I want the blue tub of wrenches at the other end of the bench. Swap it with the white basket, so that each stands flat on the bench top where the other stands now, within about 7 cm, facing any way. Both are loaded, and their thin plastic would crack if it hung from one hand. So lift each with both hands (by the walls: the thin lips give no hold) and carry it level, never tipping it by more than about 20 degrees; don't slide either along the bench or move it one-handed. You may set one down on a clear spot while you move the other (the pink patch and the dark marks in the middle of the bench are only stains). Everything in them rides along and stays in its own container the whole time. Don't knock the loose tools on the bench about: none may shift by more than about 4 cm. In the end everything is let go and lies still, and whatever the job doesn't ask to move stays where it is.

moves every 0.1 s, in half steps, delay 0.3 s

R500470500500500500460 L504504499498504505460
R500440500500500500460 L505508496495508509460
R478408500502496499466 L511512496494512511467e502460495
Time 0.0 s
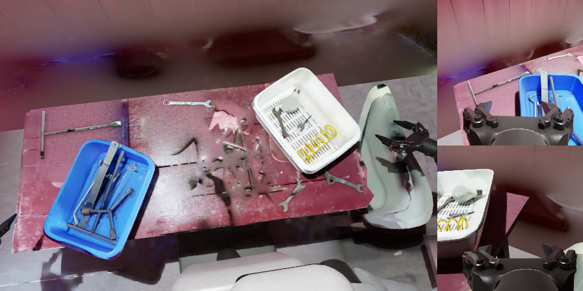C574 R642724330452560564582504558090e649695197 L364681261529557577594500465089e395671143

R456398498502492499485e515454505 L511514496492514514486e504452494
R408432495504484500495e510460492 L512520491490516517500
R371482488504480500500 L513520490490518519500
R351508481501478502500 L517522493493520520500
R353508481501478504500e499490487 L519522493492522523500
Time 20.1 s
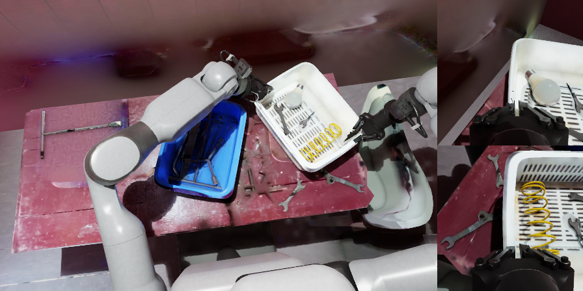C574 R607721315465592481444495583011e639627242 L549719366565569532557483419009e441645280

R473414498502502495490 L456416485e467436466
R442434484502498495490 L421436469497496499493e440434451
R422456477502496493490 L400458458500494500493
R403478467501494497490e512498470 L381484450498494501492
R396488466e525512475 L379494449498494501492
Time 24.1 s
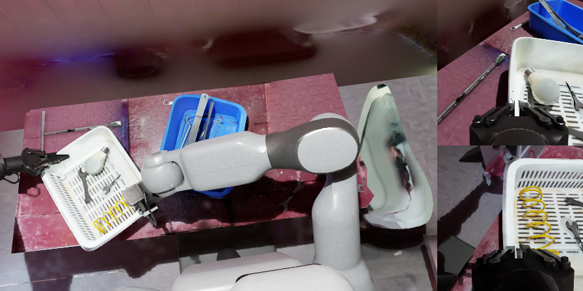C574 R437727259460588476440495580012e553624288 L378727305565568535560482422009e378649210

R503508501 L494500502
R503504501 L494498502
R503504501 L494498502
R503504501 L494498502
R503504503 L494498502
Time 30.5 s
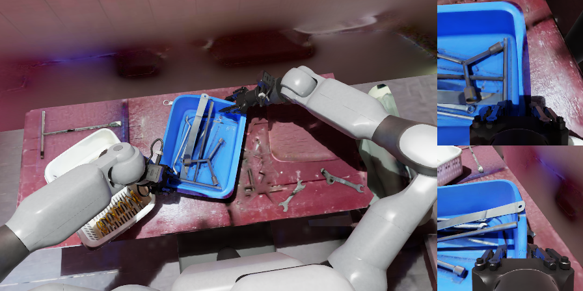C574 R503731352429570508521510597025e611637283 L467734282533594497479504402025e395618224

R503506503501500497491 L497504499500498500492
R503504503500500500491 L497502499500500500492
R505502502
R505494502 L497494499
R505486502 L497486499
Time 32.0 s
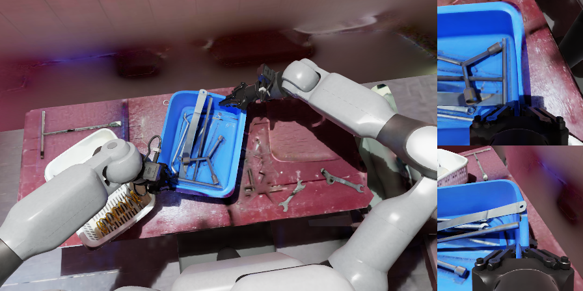C574 R501722351429570507520510597009e611634281 L467725281533594496478504402009e396615220

R507496508 L498496505
R507496508 L498496505
R507496508 L498496505
R507496508 L498496505
R526496511502504499491 L513494510
R543494515 L527494515
R566496519500508500491 L546494523500504500492
R579496525500508500491 L555496530
R597494528502510499491 L570494537502506499492
R609494530502510499492 L578494540502508499492
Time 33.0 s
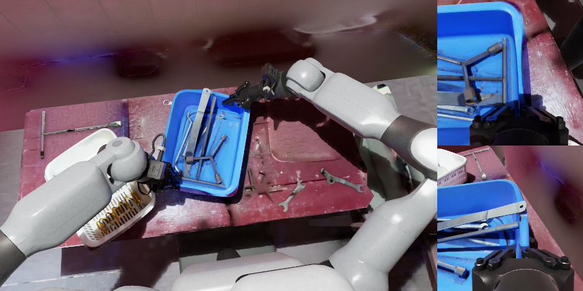C574 R506722352430570508521510597009e614634279 L471725282533594496478503403009e398614224

R625494533500512500492 L591494546502508499492e550502579
R634494535500512500492 L599494549504508499492e556510583
R641494537501514502492e557530458 L604494551504510499492
R644496538501514502491e553534460 L605492553502510499492
R646498537501516502491 L606494555502510499493
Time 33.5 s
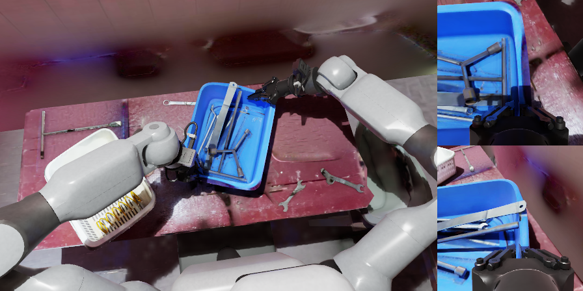C574 R533722358431571513528510596009e625636271 L493724291533594493471503404009e413612243

R645498535502516499491 L604494556502510499493e570528574
R639498531502514499491 L600494551502510499493e561538568
R632496530502514499491 L597492550501510497493
R622498525500514500491 L587494545501508497493
R613498526500514500491 L580492546501506497493
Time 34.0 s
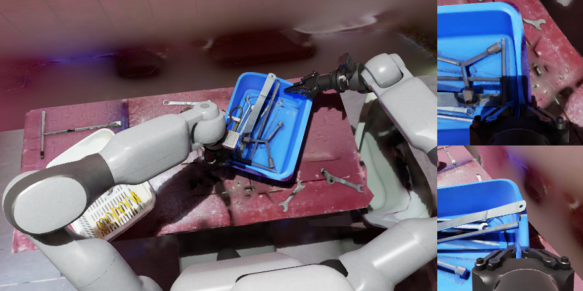C574 R565721365432571520537510592009e634642264 L519724302531594490461503408009e431616262

R601502522502512499491 L570496541502506499493e543548543
R593508519502510499491e511524496 L562500538502506499493e534556543
R572526513500508500492e509526501 L549516526
R554540511500506500491 L534530521501502497493
R533546507 L514536514e502546523
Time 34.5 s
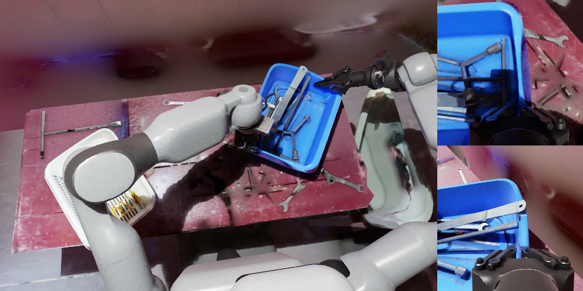C574 R589721370434571525544510589009e637645262 L539725310530594488454503411008e445625273

R523544504 L504534511e491550521
R513534501 L498524507
R512524502 L498516507
R510512503 L497508508
R507506502 L496504506e493514503
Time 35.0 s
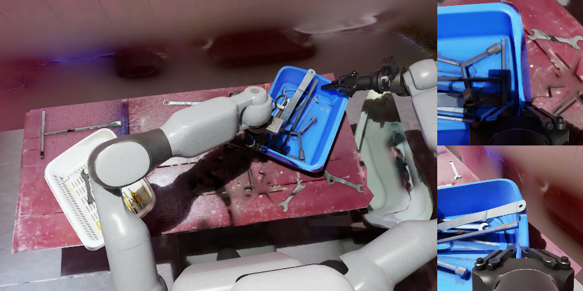C574 R595730371434571526546510588009e637649263 L544733312531594487453504412009e449635279

R507506502 L496504506e493512503
R507506502 L496504506
R507506502 L496504506
R507506502 L496504506
R507506502 L496504506
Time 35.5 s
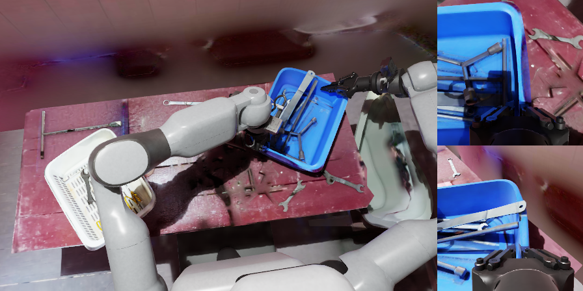C574 R595731371434571526546510588009e637650263 L544734312531594487453504412009e448637280

R507506502 L496504506
R509504501500502500538 L496502506500500500538
R509502501500502500538 L496502506500500500538
R508488499500502500531 L495486504500500500531
R507474497500502500512 L494472502500500500512
R509444496 L494442507e483492494
R510424494 L494420507e481486490
R520396490 L496392506
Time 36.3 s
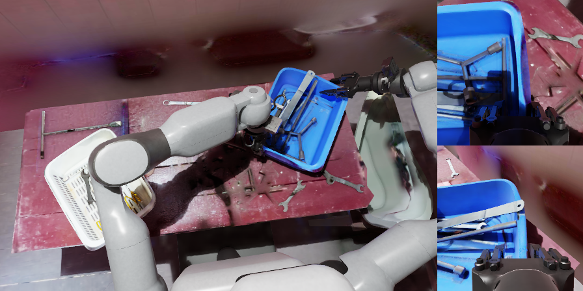C574 R597729371435571527547510588045e638649262 L543732313531594487453504412045e447636279

R528382485 L490376502
R535382480 L488374498
R539394474504504500500 L486386492
R535418473504504500500 L487412490
R527436475 L491428493
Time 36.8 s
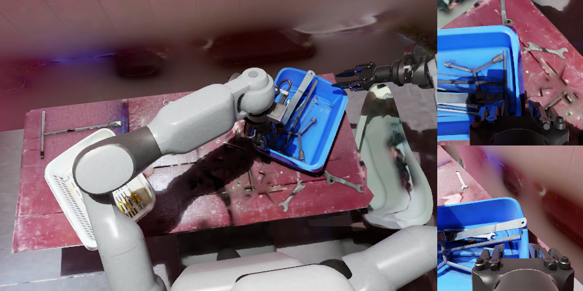C574 R601706367435571526547510588045e640644257 L541707312531594487452503412046e444628275

R514466486 L494462496e503472481
R507488495 L498484501e505482490
L495500504
hold
hold
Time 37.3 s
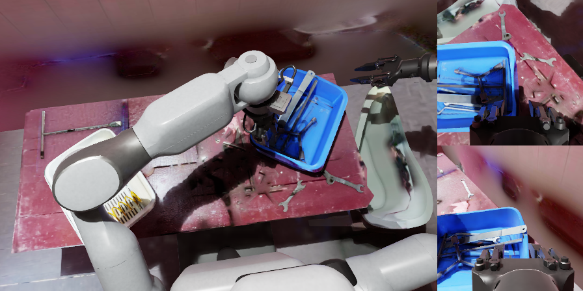C574 R607694363435571529548508587045e642641250 L539692310532594487453504412046e443620270

hold
hold
hold
hold
hold
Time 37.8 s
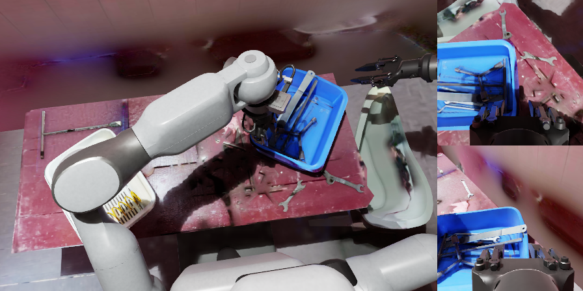C574 R607694363435570529548508587045e642641250 L539693310531594487453504412046e443620269

hold
hold
hold
hold
hold
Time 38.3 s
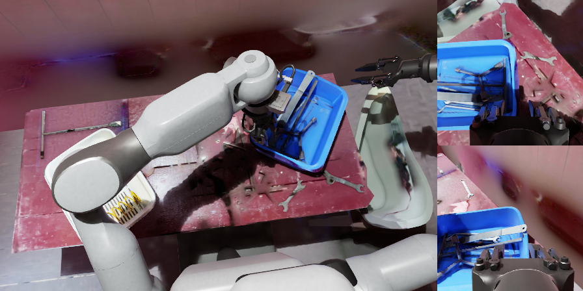C574 R607694362435570529548509587045e642641250 L539692310531594487453504412046e443620269

hold
hold
hold
hold
hold
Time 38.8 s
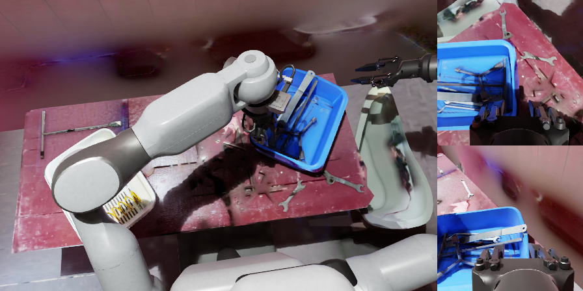C574 R607694362435570529548509587045e642641250 L539692310531594487453504412046e443620269

done
